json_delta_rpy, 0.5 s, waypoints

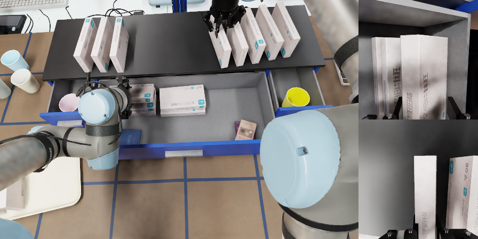R 742 -139 231, -1 1 -100, 18 -98 -1, 20. L 600 185 101, 57 0 -82, 82 0 57, 55. Camera 177 -20 808, 41 4 -91, -2 -100 -5

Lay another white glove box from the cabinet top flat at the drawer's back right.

{"right": {"position": {"x": -0.3, "y": -0.1, "z": 25.1}, "rotation": {"roll": 0.0, "pitch": -0.1, "yaw": 0.0}, "grip": 0.12}, "left": {"position": {"x": -34.7, "y": 0.8, "z": 6.4}, "rotation": {"roll": 0.0, "pitch": 0.2, "yaw": -0.1}, "grip": 0.63}}
